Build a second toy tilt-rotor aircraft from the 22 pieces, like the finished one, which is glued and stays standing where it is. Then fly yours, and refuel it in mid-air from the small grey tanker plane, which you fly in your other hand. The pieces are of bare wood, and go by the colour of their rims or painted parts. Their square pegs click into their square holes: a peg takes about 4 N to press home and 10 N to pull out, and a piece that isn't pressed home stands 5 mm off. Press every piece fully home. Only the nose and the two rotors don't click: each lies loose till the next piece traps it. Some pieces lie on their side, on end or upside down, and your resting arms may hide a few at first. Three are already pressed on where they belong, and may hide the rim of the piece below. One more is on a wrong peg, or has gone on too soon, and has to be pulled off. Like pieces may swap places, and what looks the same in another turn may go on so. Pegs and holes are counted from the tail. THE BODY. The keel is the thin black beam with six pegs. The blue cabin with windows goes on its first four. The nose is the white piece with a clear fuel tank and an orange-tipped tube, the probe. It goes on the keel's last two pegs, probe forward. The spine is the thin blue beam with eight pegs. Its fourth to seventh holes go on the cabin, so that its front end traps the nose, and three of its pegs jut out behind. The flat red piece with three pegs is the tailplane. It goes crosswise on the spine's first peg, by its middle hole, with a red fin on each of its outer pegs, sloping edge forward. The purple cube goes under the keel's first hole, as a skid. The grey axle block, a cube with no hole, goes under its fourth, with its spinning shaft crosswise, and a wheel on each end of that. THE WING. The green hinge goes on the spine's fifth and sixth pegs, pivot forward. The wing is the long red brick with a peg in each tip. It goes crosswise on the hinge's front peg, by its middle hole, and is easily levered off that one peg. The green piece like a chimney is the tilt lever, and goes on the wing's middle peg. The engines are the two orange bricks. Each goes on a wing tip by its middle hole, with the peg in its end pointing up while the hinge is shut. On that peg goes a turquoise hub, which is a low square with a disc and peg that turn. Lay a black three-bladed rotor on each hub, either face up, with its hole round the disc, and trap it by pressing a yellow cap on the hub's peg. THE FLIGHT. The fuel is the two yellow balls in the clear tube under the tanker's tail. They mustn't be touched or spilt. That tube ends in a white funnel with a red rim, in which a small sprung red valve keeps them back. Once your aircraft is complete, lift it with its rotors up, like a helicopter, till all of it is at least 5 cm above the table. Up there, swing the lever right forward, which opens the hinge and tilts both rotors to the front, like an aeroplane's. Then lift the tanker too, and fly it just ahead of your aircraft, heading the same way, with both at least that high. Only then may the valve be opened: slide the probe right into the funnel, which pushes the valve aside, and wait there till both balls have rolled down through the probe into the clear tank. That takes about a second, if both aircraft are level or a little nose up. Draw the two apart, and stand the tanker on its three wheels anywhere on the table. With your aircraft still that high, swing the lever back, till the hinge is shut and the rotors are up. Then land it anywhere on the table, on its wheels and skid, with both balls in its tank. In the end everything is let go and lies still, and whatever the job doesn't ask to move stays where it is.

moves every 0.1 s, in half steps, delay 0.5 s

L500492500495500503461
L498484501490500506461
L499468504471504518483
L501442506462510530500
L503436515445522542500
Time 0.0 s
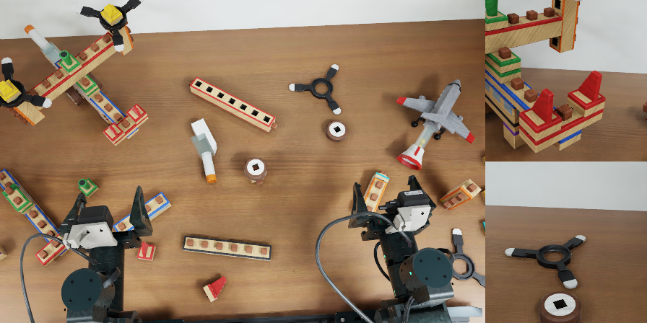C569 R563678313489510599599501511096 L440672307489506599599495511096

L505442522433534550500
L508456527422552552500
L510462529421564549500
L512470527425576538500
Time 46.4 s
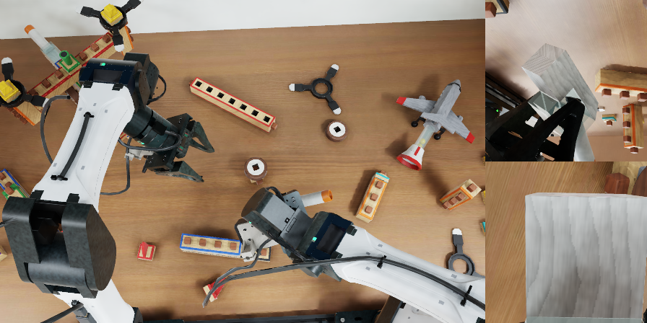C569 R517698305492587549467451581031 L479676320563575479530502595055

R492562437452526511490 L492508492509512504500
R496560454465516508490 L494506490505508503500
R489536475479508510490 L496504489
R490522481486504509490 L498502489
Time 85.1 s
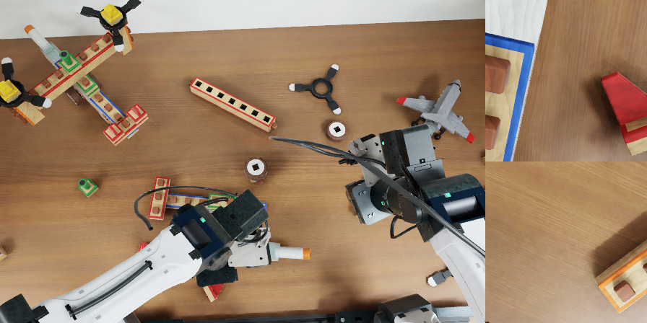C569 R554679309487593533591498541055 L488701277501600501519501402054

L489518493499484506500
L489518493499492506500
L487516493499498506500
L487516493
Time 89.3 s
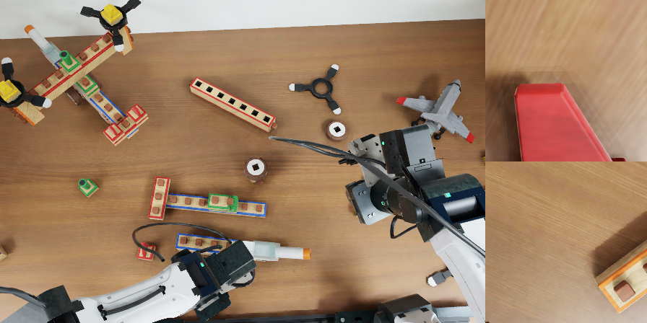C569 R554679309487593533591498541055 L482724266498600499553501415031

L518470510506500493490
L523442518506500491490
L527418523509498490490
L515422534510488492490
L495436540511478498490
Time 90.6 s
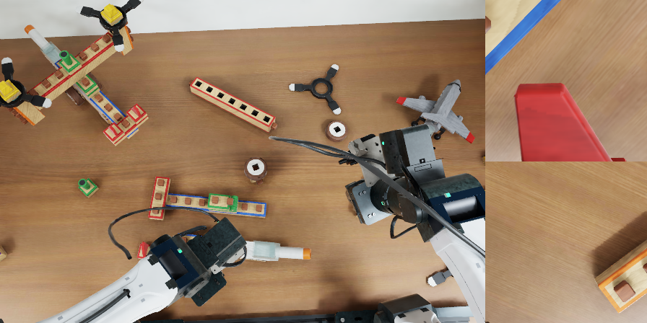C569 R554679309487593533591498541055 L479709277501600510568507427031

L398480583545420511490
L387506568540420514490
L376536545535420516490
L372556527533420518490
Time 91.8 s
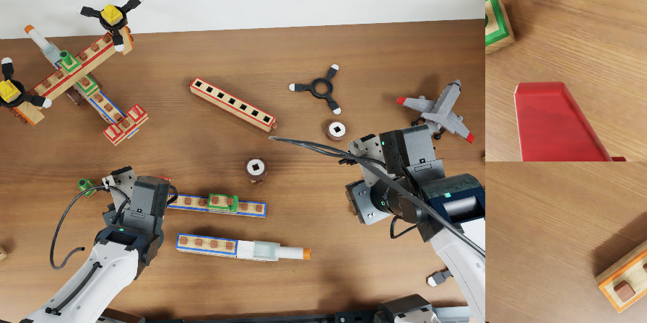C569 R554679309487593533591498541055 L431709312448570549580519557031

L465534467508472510490
L476536478506480508490
L485532486505488505490
L488528489501492504490
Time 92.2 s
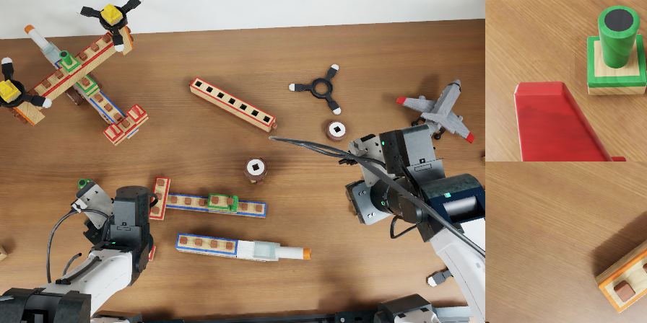C569 R554679309487593533591498541055 L416712308431557545559508581031

L494524490499494504490
L496520493499494504490
L496518491499494504490
L496518493
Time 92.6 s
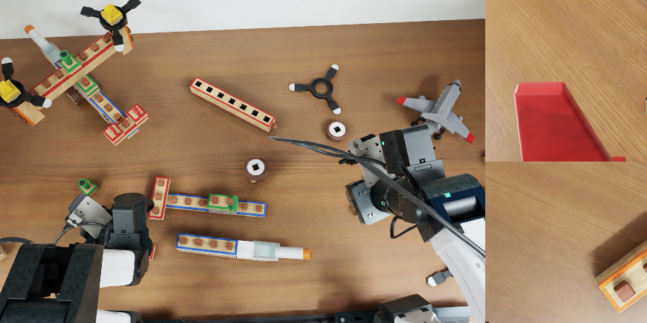C569 R554679309487593533591498541055 L412717306425552542550503586031

L496518491
L498518491
L497510495500498502490
L499504498501498502490
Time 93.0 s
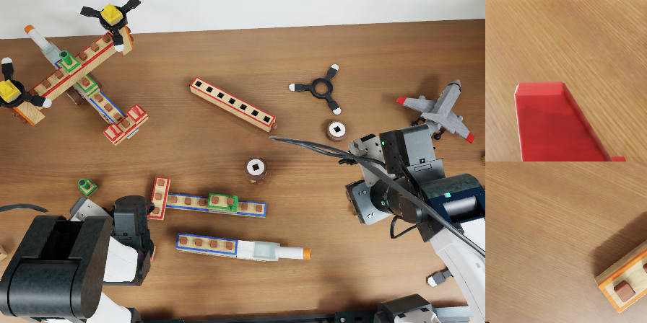C569 R554679309487593533591498541055 L412720306425551542549501587031

L497504495
L497506493
L498508491
L498508491
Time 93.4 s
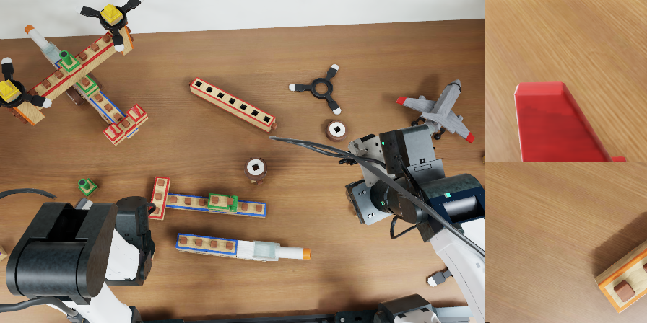C569 R554679309487593533591498541055 L412721307424550542549500587031

L498508491
L497508493
L497506493
L499502498
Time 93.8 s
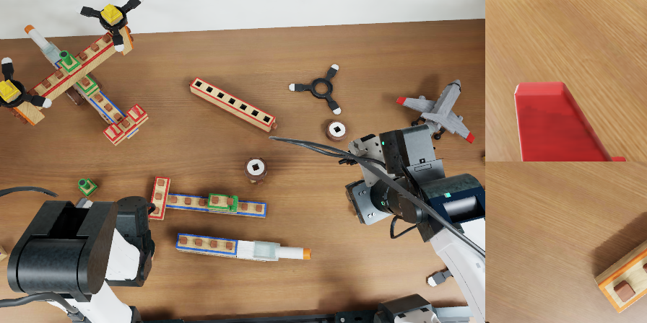C569 R554679309487593533591498541055 L412721307424549543549498587031

hold
hold
hold
L502502500500500498525
L500502500500500498525
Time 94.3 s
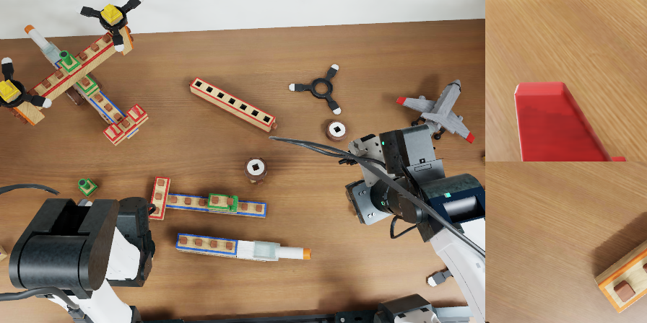C569 R554679309487593533591498541055 L411721306424549542548500588031

L500502500500500498521
hold
hold
hold
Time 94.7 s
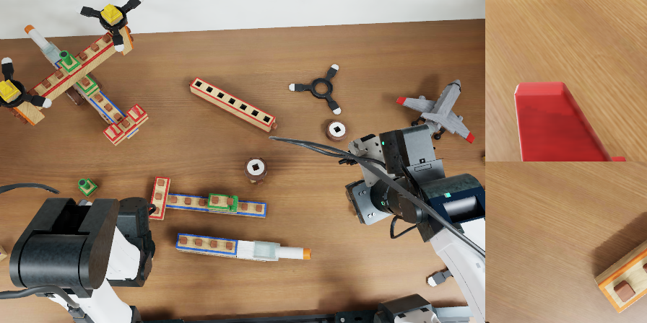C569 R554679309487593533591498541055 L411721306423549541548501588034

L506490508504502499500
L509478512506504499500
L517458516513504499500
L524440522516506500500
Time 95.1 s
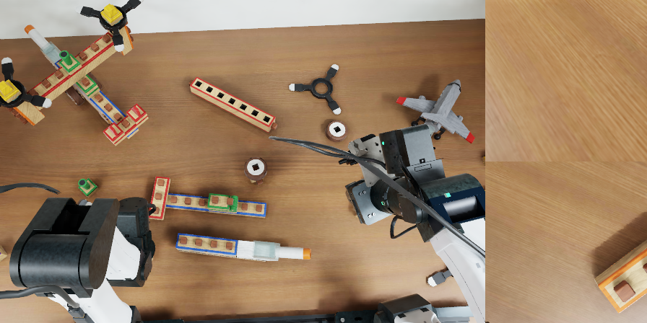C569 R554679309487593533591498541055 L411721306423549541547500588055

L528430521521504499500
L525430514519500498500
L522434509516498500500
L518436510516496500500
L511450505514494501500
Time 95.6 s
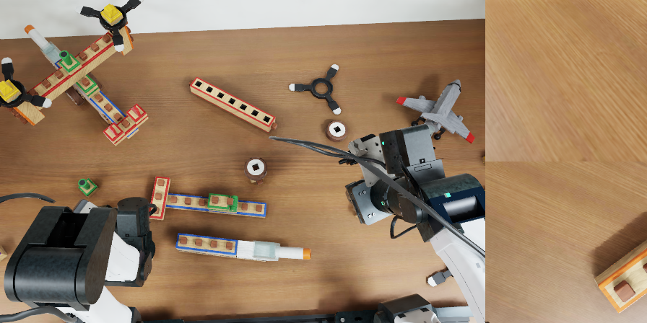C569 R554679309487593533591498541055 L413719306424550542549501587055

L506460501512492503500
L500472500509494504500
L499478504507494504500
L498478508507496504500
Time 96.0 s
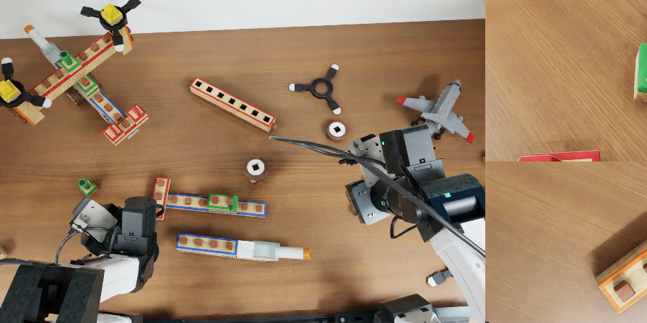C569 R554679309487593533591498541055 L417712304426552543551502586055

L501478513510498502500
L502476517512498503500
L503476515512498503500
L502476517510500502500
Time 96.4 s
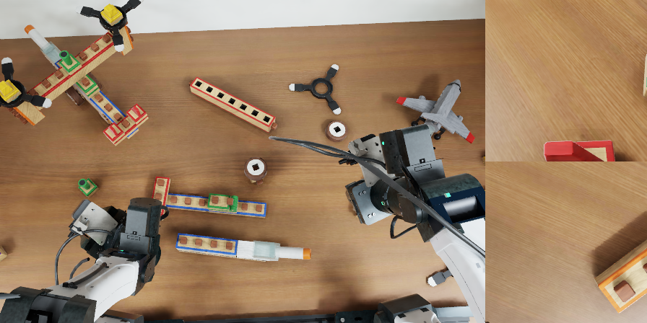C569 R554679309487593533591498541055 L417711301424552540549504587055

L502478517510500502500
L501482513508500502500
L501488506
L501492504
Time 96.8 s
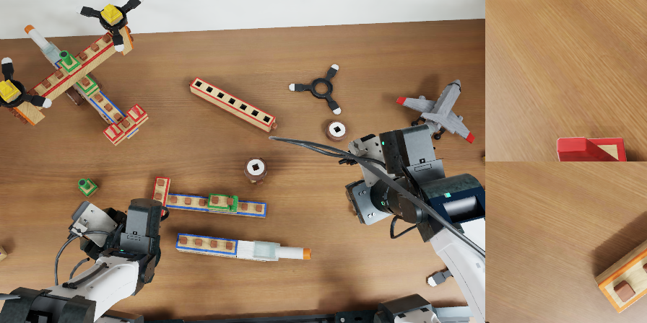C569 R554679309487593533591498541055 L417711301424552539548504588055

L501496504
hold
hold
hold
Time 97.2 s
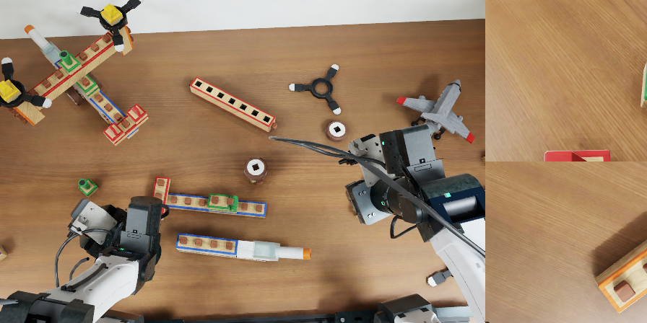C569 R554679309487593533591498541055 L417709302423550541548501588055

R488498507498498501530 L505490505502502499500
R474494514496496501530 L511478513507502497500
R443488532489502504514 L507464524505498495500
R415476548486506507500 L497458530502494490500
R387480553480520508500 L477456538489488477500
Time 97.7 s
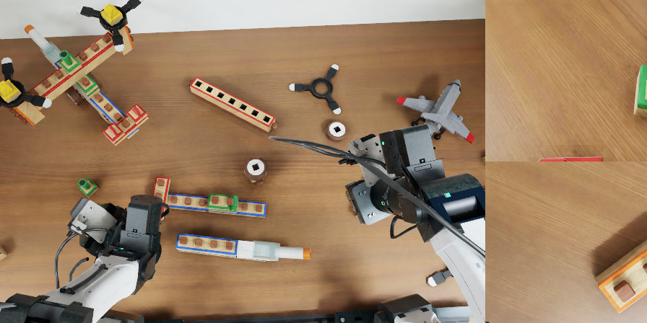C569 R554679309487593533591498541055 L417708303423549541548500588055

R369488551476530507500 L461460544476484463500
R357504538474540504500 L466476533465492447500
R356514528475546502500 L480498516455500436500
R356526511476550498500 L491522496453504421500
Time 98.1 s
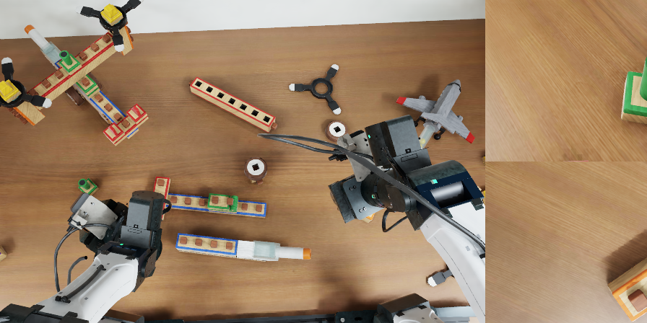C569 R546679313486595527590501544085 L418703306424550541548502588055

R356534501479552495500 L496530493459504410500
R367542487481550492500 L514532493473504407500
R379544480486550490500 L532532495481506405500
R404540480490546489500 L548526499493510418500
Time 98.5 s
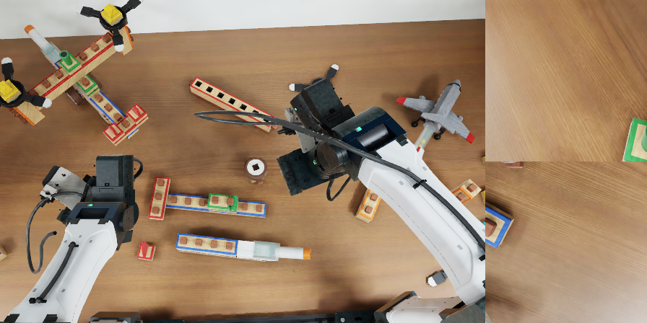C569 R522680319487598513594508534085 L410695308432570520539511591055

R423536480495542488500 L550520506500510430500
R450524486498536491500 L550512508504510449500
R465516492499530494500 L543510508505508462500
R484506498501524494500 L532508505504504474500
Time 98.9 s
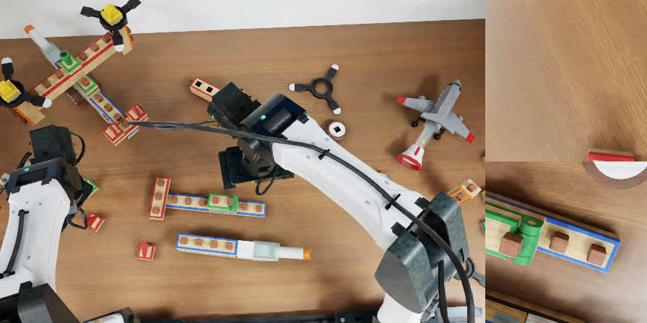C569 R499688317493600502599507515085 L406698304467594499541515590055

R491504502503518495500 L519508505502502482500
R497504503503512497500 L509508504501500486500
R497504505503508497500 L506508501500498490500
R497504503 L506508501500498490500
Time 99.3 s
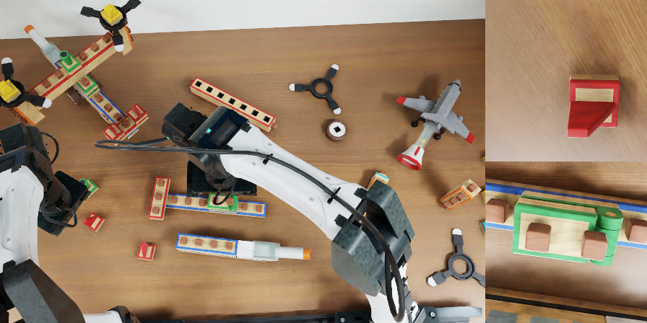C569 R489693313497600499600503500085 L411699304491600498547506588055

R497504503 L506508501500498492500
R497504503 L504506501500498492500
R497502503 L502504500
R497500503
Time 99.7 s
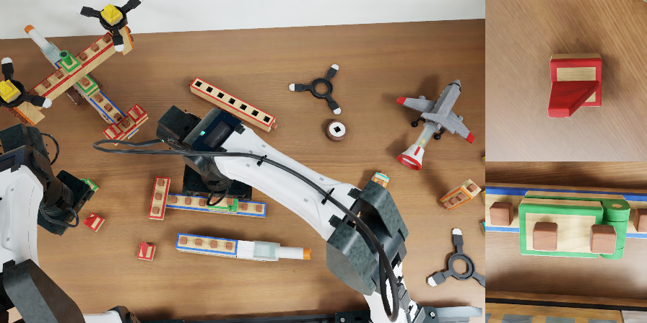C569 R488693312498600499600502492085 L414700304496600499549503587055

hold
hold
hold
hold
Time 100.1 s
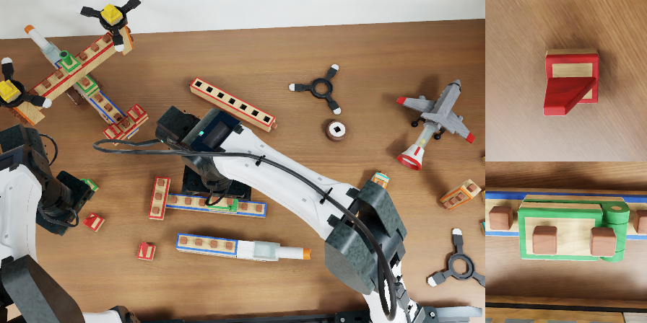C569 R488693313499600499600501490085 L414700304500600499548501588055

R505516495497500497500
R512532493495500495500
R519566490494500492500
R526598488492500490500
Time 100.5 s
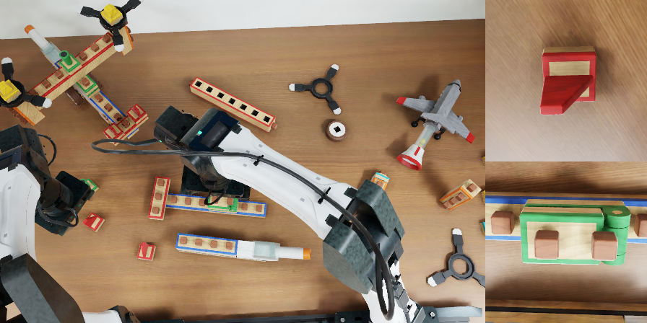C569 R488693313500600500599500490085 L414701305501600499548500588055

R523602489492500490500
R516592493496500493500
R511570498
R511558498499500498500
R513548497
R515544495
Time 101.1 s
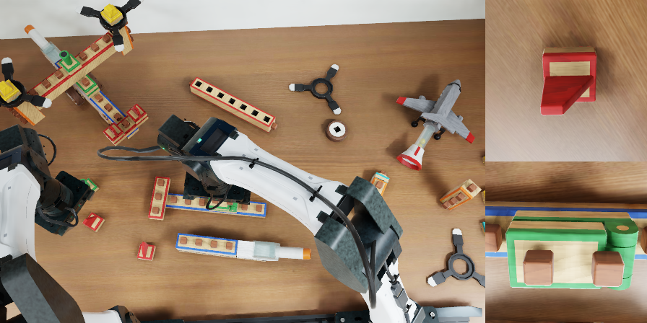C569 R488702313501600499599499490085 L414701305501600499548500588055

R511534498498500500500
R506524501500500502500
R510518500
R515516497
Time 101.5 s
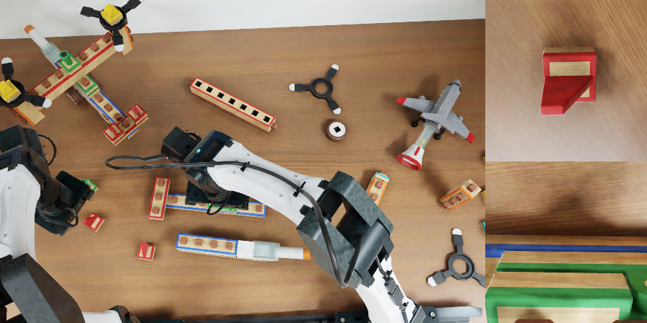C569 R487713313501600500599499490085 L414701305501600499548500588055

R515516495
R516516493
R516514493
R512510495
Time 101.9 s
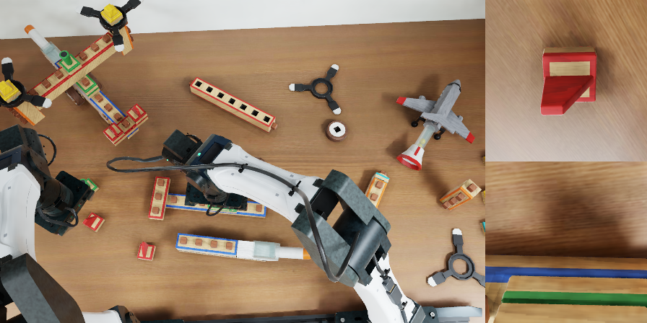C569 R486715314499600501599501490085 L414701305501600499548500588055

R506504499
hold
hold
R502500500500500500460
